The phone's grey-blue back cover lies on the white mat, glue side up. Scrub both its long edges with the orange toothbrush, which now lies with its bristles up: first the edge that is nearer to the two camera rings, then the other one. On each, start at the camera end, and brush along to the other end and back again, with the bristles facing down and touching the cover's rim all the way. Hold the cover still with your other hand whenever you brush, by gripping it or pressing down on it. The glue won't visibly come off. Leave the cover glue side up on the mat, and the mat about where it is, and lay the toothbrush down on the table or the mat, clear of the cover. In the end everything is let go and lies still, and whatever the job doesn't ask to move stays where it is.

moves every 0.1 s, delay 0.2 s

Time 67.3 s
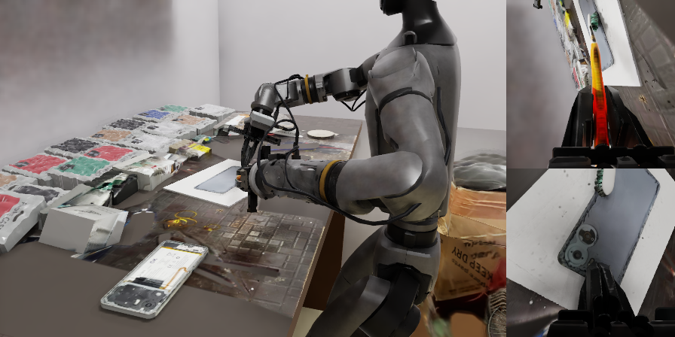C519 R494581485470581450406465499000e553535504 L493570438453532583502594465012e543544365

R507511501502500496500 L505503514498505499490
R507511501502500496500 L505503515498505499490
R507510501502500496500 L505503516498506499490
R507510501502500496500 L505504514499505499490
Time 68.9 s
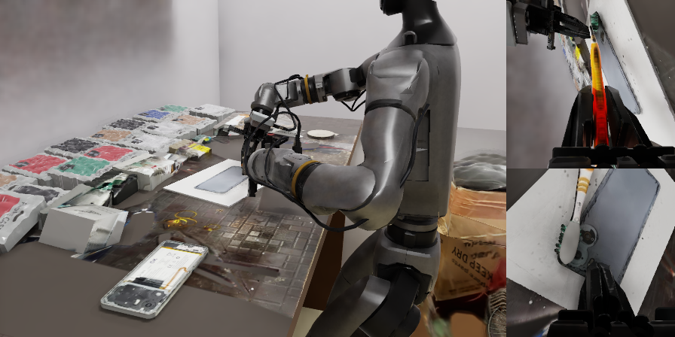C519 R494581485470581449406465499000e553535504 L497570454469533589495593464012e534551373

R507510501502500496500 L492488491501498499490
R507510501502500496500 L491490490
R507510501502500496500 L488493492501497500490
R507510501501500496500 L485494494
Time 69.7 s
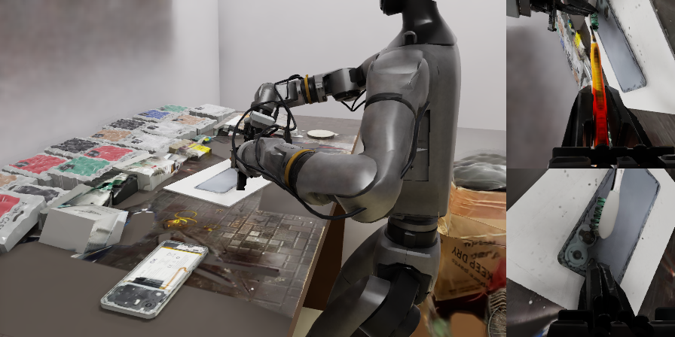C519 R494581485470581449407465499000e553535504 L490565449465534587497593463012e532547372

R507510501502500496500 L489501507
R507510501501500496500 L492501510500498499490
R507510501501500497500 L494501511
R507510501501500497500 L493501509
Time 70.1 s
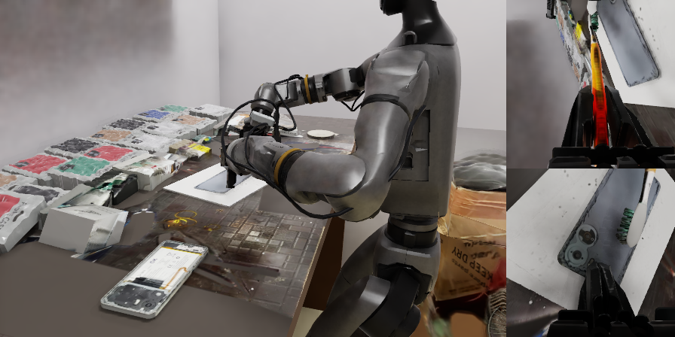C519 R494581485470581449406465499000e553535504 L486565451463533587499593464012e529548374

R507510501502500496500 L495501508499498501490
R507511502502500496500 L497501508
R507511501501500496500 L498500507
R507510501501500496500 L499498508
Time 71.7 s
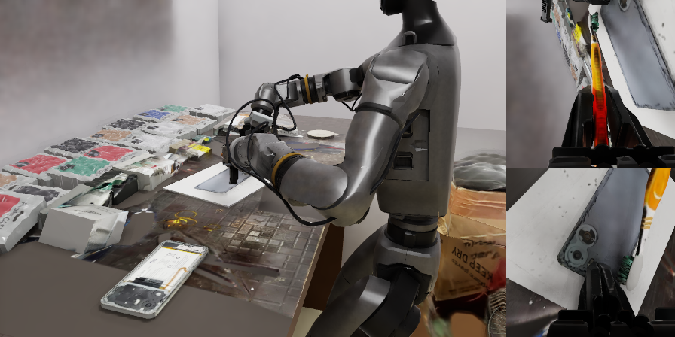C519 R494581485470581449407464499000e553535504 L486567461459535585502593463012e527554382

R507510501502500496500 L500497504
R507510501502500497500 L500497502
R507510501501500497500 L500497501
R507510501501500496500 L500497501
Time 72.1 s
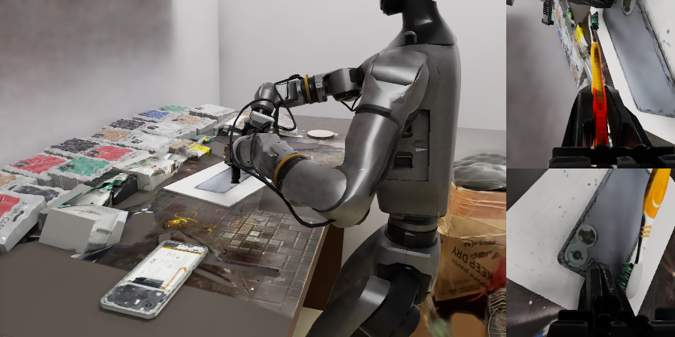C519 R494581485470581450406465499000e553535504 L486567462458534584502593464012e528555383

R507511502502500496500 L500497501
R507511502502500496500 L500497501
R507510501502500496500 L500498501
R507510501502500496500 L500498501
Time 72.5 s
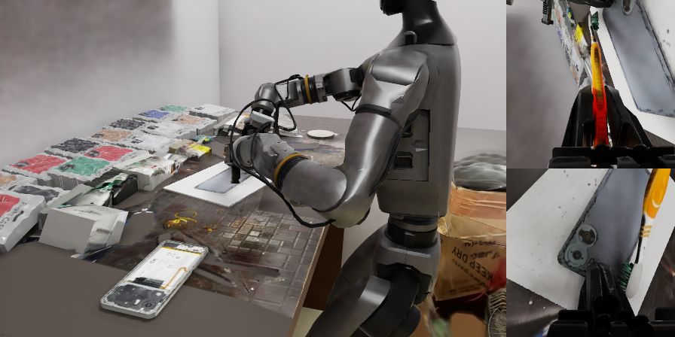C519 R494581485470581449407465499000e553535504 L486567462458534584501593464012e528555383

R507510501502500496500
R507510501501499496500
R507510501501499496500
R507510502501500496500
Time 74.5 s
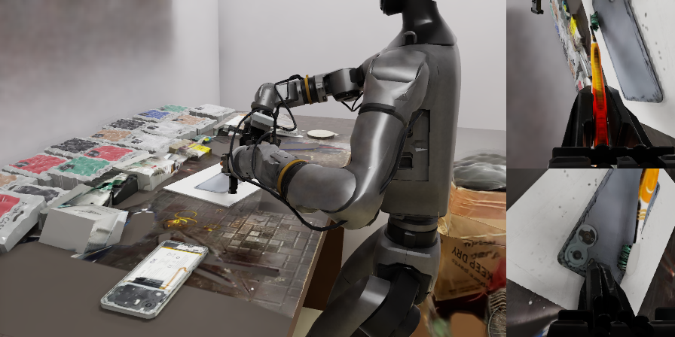C519 R494581485470581449407464499000e553535504 L485570456455532583502593465012e530554379

R507510501501500496500 L495502482499494499490
R507510501501500496500 L495503482500494498490
R507510501502500496500 L495502480500494499490
R507510501502500496500 L496502483500495499490
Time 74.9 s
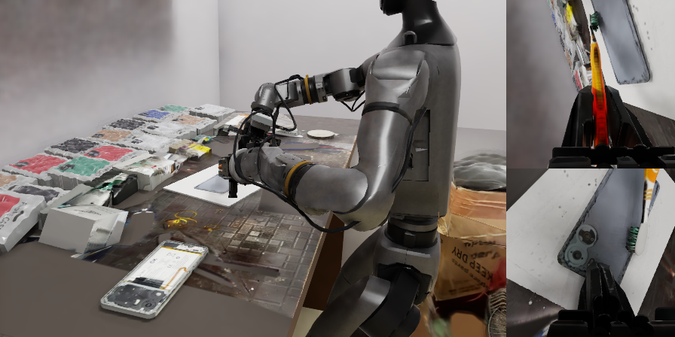C519 R494581485470581449407464499000e553535504 L483570450449533580504593464012e533553376

R507510501502500496500 L496502483499495499490
R507510501502500496500 L496502483499494498490
R507510501502500496500 L495502481500493498490
R507510501501500496500 L496502483500494498490
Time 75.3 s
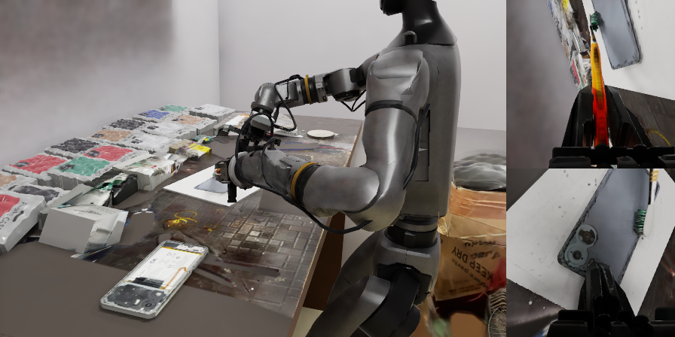C519 R494581485470581449407464499000e553535504 L482570445445533577506593465012e535551373

R507510501501500496500 L496502483499495499490
R507510501502499496500 L496502482499494499490
R507510501501499496500 L495502481500494499490
R507510501502500497500 L496502484500495499490
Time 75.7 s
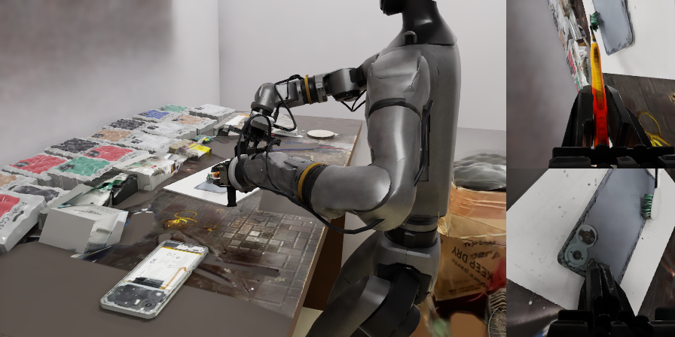C519 R494581485470581449407464499000e553535504 L481570441441533574508593465012e537550371

R507510501502500497500 L495502483500495499490
R507510501502500496500 L495502482500494499490
R507510501501500496500 L495502480499493499490
R507510501501500496500 L496502484499495499490
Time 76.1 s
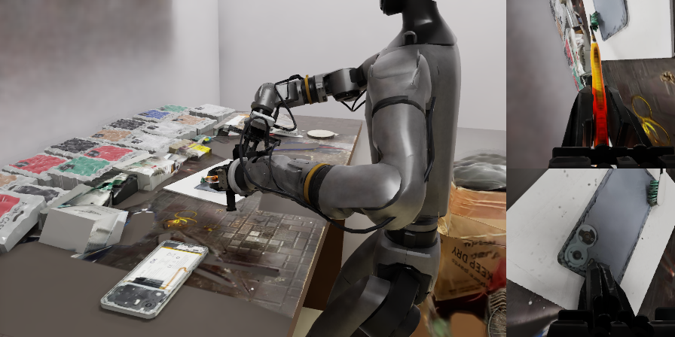C519 R494581485470581449407464499000e553535504 L480570435436532570510593466012e540549369

R507510501501500496500 L496502487499497499490
R507510501501500496500 L496502489
R507510501502500496500 L498503492
R507510501502500496500 L499503494
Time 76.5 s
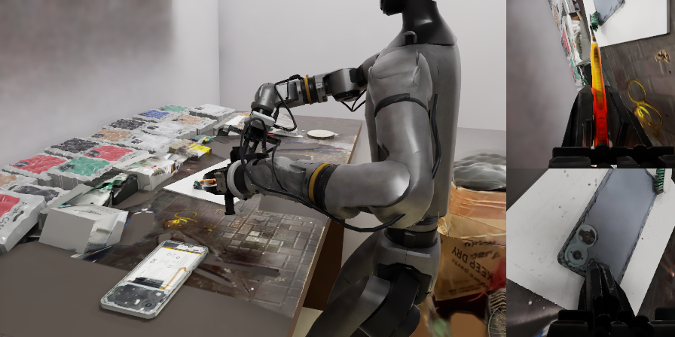C519 R494581485470581449407464499000e553535504 L478570431433533567511593466012e541548368

R507510501502500496500 L502503502500501498490
R507510502502500496500 L504503508500502498490
R507510501502500496500 L506503513500503498490
R507510501501500496500 L506503511500503499490
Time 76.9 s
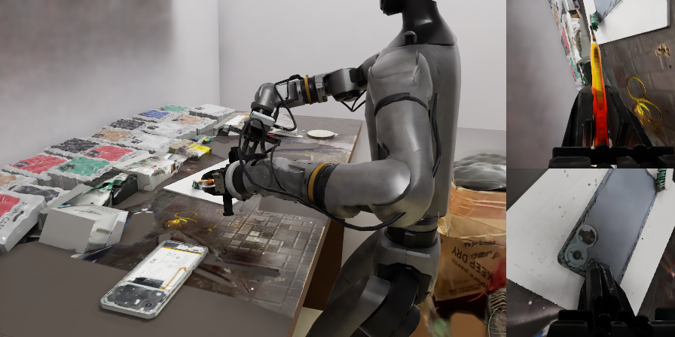C519 R494581485470581449407464499000e553535504 L478570431434533568511593466012e541547368

R507510501502500496500 L505503511499504500490
R507510501502500496500 L504503513499505499490
R507510501502500496500 L505503515499505499490
R507510501501500496500 L505505510499504499490
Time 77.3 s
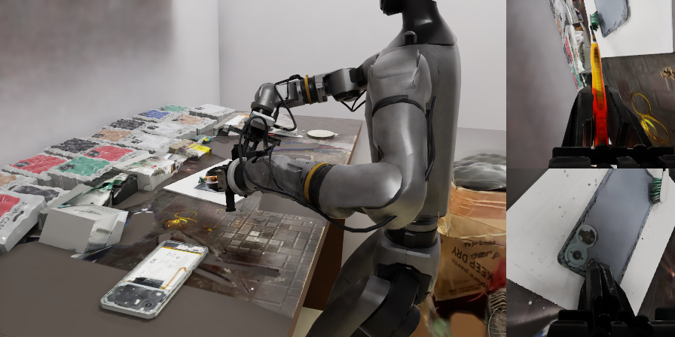C519 R494581485470581449407464499000e553535504 L480570437438532572510594466012e539549370

R507510502501500496500 L505505510498504499490
R507510501501500496500 L504504512499505499490
R507510501502500496500 L504504514499505499490
R507510501502500496500 L504506511499504499490
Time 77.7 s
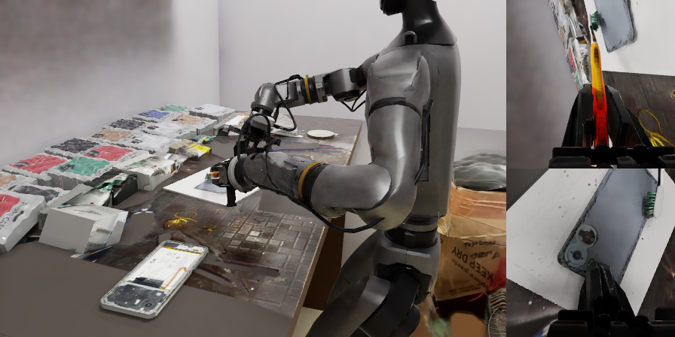C519 R494581485470581449407464498000e553535504 L481569442442532575508594466012e536550372

R507510501502500496500 L505505511498504499490
R507510502501500496500 L504505512498505499490
R507510502501500496500 L505504514499505499490
R507510501501500496500 L504505512499504499490
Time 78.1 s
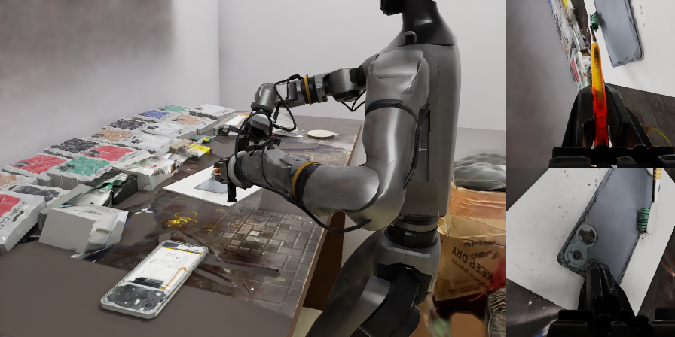C519 R494581485470581449407464499000e553535504 L482570447446532578506594465012e534552374

R507510501502500496500 L504505512499504499490
R507510501502500496500 L504504513499505499490
R507510501502500496500 L505504514499506499490
R507510501502500496500 L504504512499505499490
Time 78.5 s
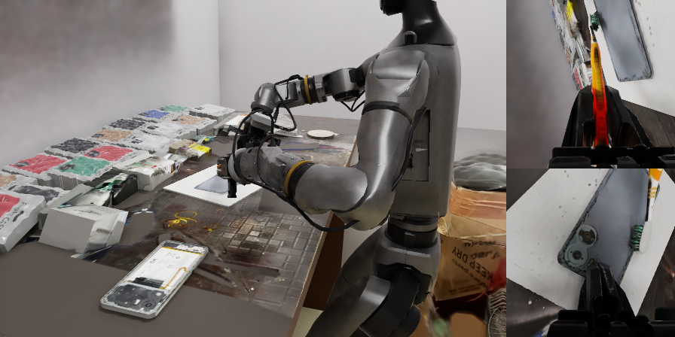C519 R494581485470581449407464498000e552535504 L483570453451532581504594465012e531553377

R507510501502500496500 L504505512499504499490
R507510501501500496500 L504504513499504499490
R507510502501500496500 L504504515499505499490
R507510501501500497500 L504504513498505499490
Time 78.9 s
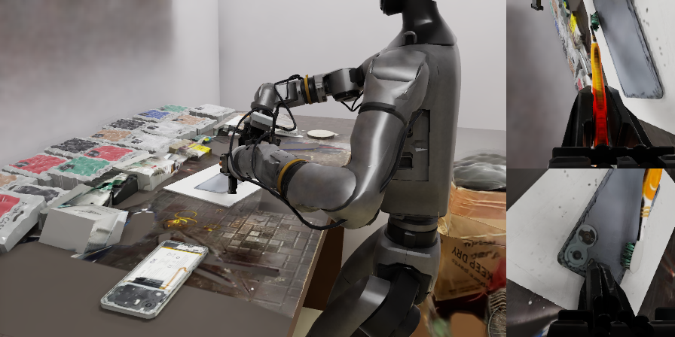C519 R494581485470581449407464498000e552535504 L485570458456532584502594465012e529554380

R507510501502500496500 L503505509498503499490
R507510501502500496500 L503504506499502499490
R507510502502500496500 L501503503
R507510501502500496500 L501503500
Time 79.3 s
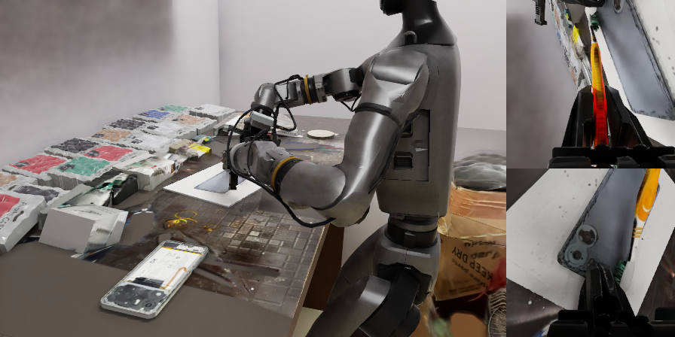C519 R494581485470581449407464498000e552535504 L486570462460533585501593464012e527555382

R507510501502500496500 L499498496
R507510501502500496500 L498493493
R507510501501500496500 L497488491
R507510502501500496500 L498488493
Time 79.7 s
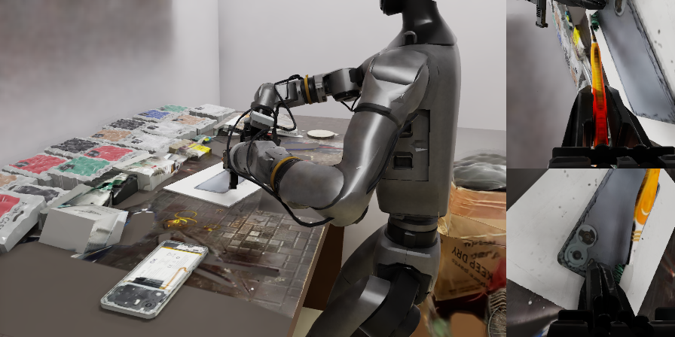C519 R494581485470581449407464498000e552535504 L486570461460534585500593463012e526554382

R507510502501500497500 L498491490500500496490
R507510501502500496500 L497493487500500492490
R507510501502500496500 L498495488500500492490
R507510501502501496500 L500496490501500487490
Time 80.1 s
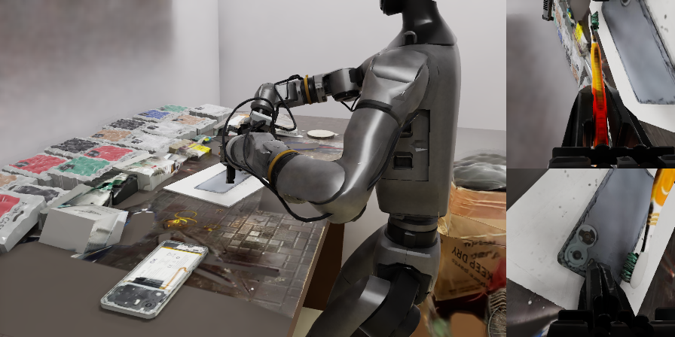C519 R494581485470581449407464498000e552535504 L485566459461535585501593463012e526552380

R507510501502500496500 L500498489500500483490
R507510502501500497500 L501499487500500479490
R507510502501500497500 L500499487500500478490
R504505500501500498500 L502499487500499478490
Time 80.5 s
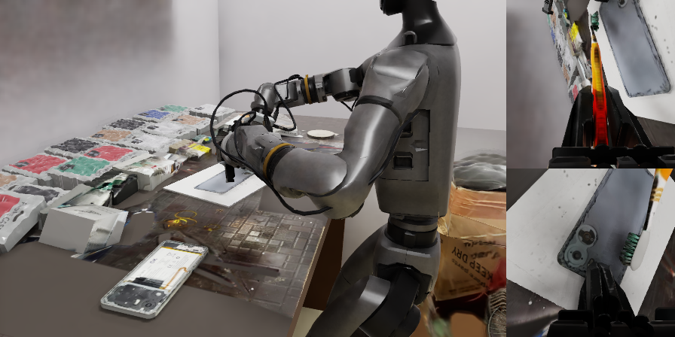C519 R494581485470581449407465499000e553535504 L485565455468543585518590462012e525549378

R501500499500500500500 L502499487500499479490
R501496500 L504499488500499479490
R501491500 L504500488500500479490
R501488501 L505500489500500479490
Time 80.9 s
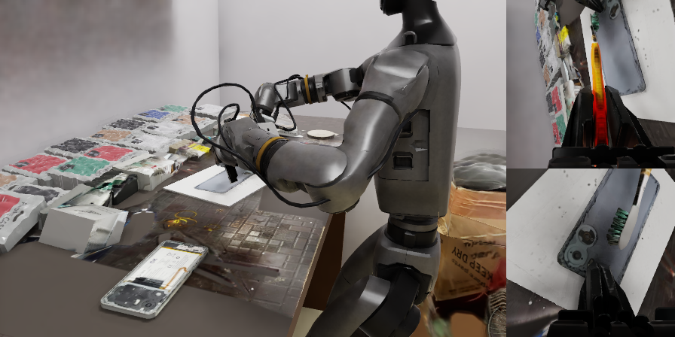C519 R494581485470581450406465499000e553535505 L486566450479551584540582460012e524546376

R499484499 L506500488500499479490
R498483498 L508500489500499478490
R498482499 L508501489500498478490
R497480499 L509503490500498478490
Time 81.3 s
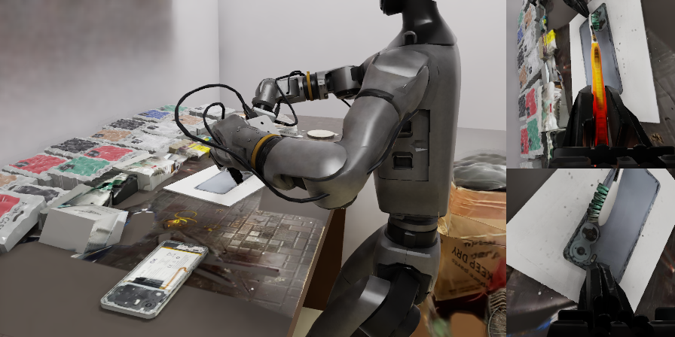C519 R496578487472583451406467499000e554533506 L489567447493555583559569458012e523544375

R498480499 L510503491500499479490
R498480499 L511505491499499479490
R498481499 L511505491499499478490
R498481500 L513507492499498478490
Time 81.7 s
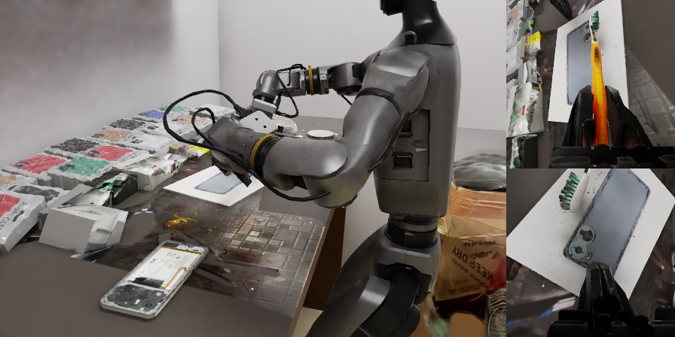C519 R496574487472582451405467499000e555531508 L494568445507556582574553458012e523544375

R498481500 L513507493499498478490
R497485499 L509505496500498485490
R497485499 L508505497500499485490
R498485500 L510506497500499484490
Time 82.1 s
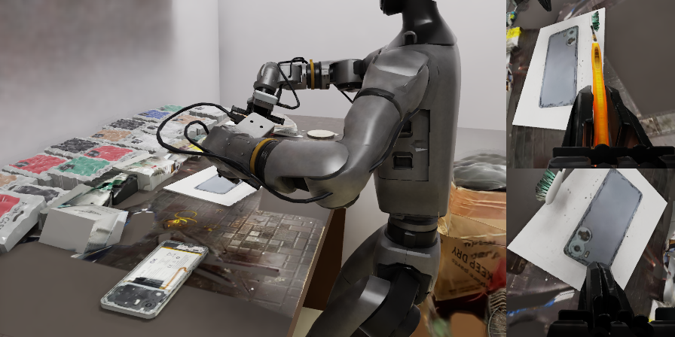C519 R497570488472582451405467499000e556530509 L498570443518555581583535457012e523544375

R498486500 L508505497500499486490
R498490499 L507504498500499487490
R497492498 L507506498500499486490
R497493498 L507506499500498485490
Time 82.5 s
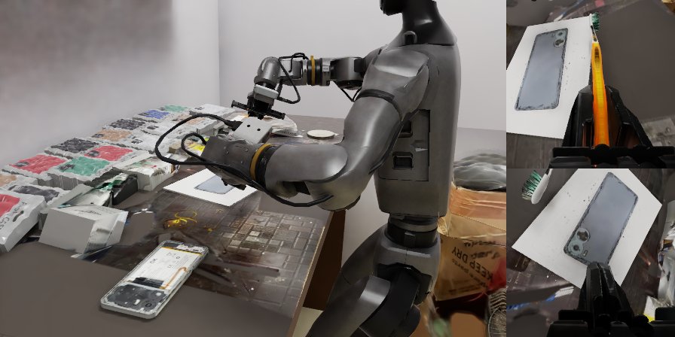C519 R497567488472582450405467499000e556529509 L502573442528552581588520457012e524545376

R497494498 L503503499500498490490
R497494498 L503502499500499492490
R497495499 L503503499500499492490
R498496499e499494501 L503504500500499491490
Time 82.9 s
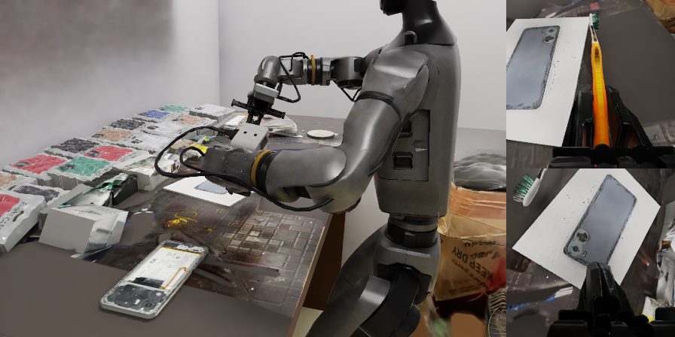C519 R497566488472582450406467499000e556528509 L504575442533549580590509457012e524546377

R499498500e499494501 L503504500500499491490
R501502499 L502503500501499492490
R501503499 L502503499501498495490
L500503499501498497490
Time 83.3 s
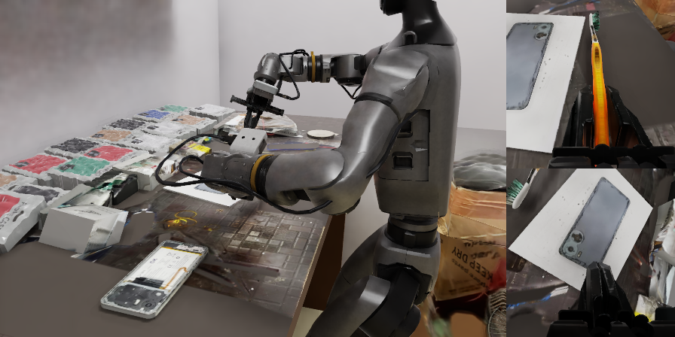C519 R496565488470581450406465499000e556527510 L505577443538547580590500457012e524548378

L500503500
L501504500
L500505500
L500505499e499497498
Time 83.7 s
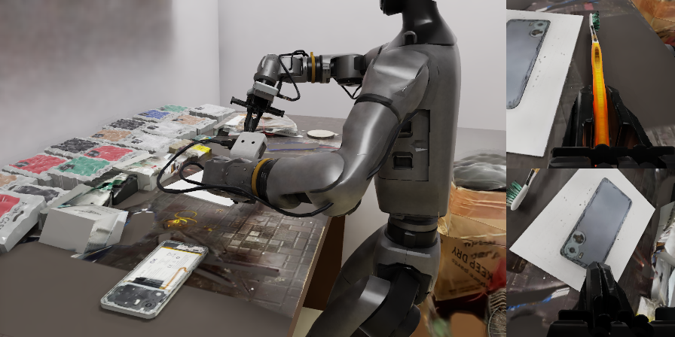C519 R496565488471581450406465499000e556527510 L506578443539545580590498457012e524548378

L500506498e499497498
L500504499
L500503501
L500503501
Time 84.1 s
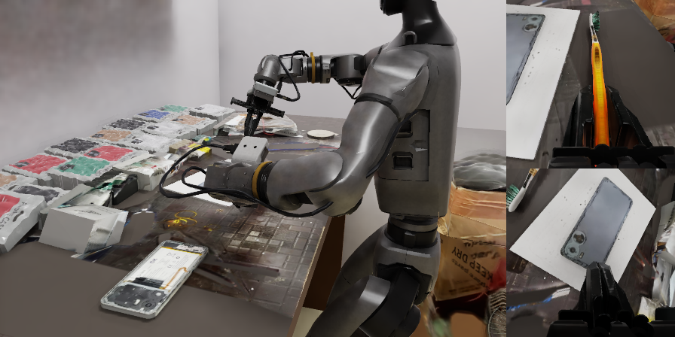C519 R496566488471581450406466499000e556527510 L507580443539546580590498457012e524548378

L500504500
L499503499
L499503498
L498502498
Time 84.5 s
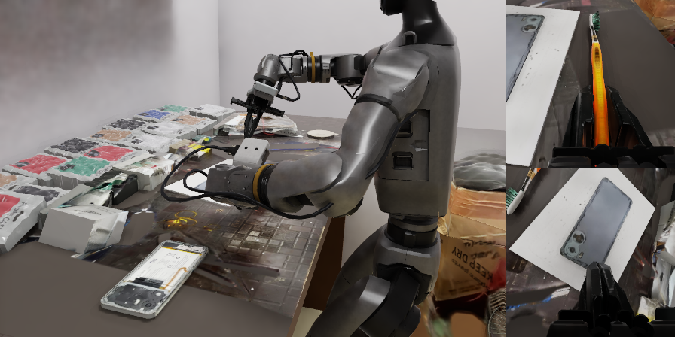C519 R496565488471581450406465499000e556527510 L508581443539545580590498457012e524549378

L498501498
L499501498
L499501498
L499501499
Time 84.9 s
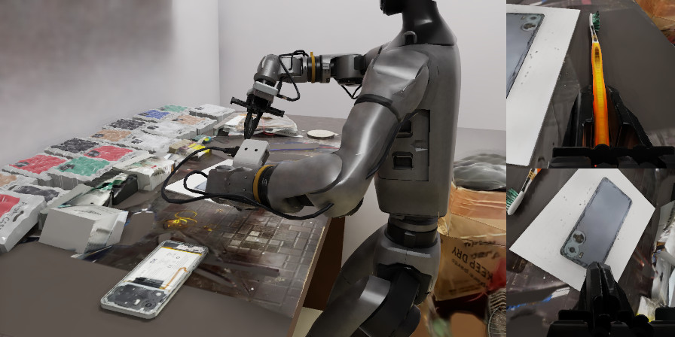C519 R496565488471581450406465499000e556527510 L508581443539545580590498457012e524549378

L498500499
hold
hold
hold
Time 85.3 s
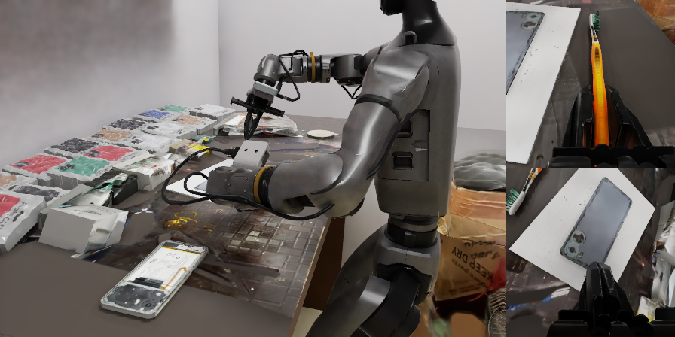C519 R496565488471581450406465499000e556527510 L507581443539545580591498458012e524549378

R500500500500500500540 L499499500500500500532
R500500500500500500540 L500498500500500500532
R500500500500500500539 L500498500500500500523
R500500500500500500519 L500496500500500500505
R500500500500500500506 L500491501
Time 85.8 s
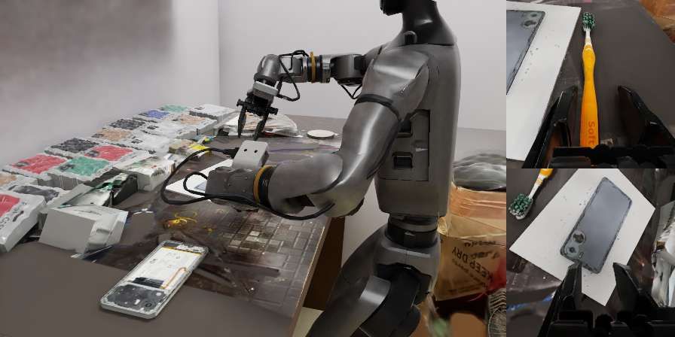C519 R496565488471581450406465499044e556527510 L507581443538546580591498458042e524548378

L500487501
L501484501
L501483501
L500484501
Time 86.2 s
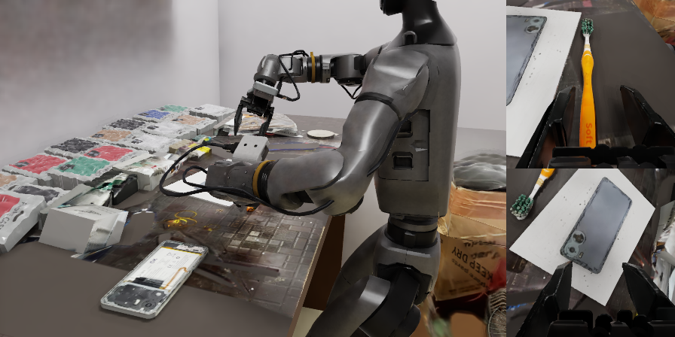C519 R496565488471581450406465499049e556527510 L507578443538546580591498458042e524547377

L500486501
L500488501
L499489502
L499489502
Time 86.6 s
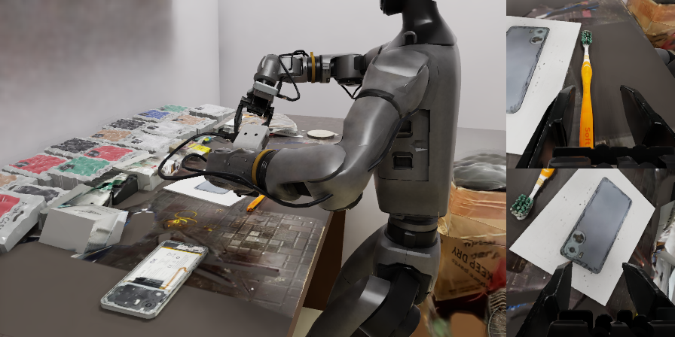C519 R496565488471581450406465499049e556527510 L507573442538546580591497458042e523544375

L499490501
L500491501
L499491501
L499492501
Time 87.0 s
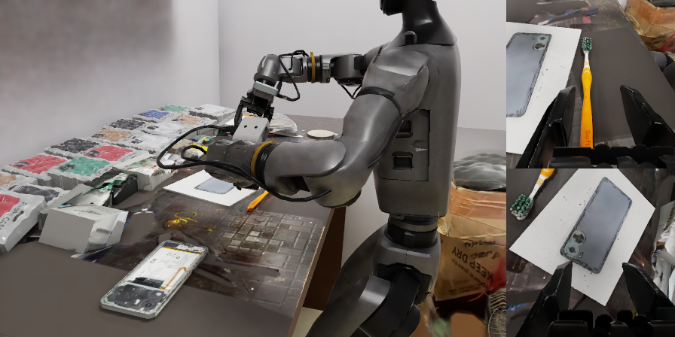C519 R496565488471581450406465499049e556527510 L507571443539546580591497458042e523543375

Re500495501 L499492501
Re500495501 L499493501
L499492501
L499493501
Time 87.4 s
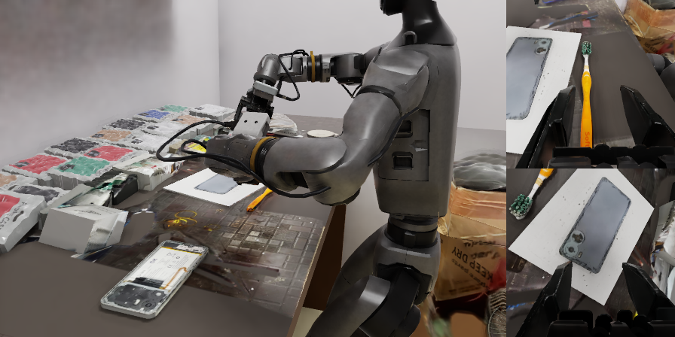C519 R496565488470581450406465499049e556526510 L507568443539545580591497458042e523542374

L499493501
L499493501
L498493501
L498493501
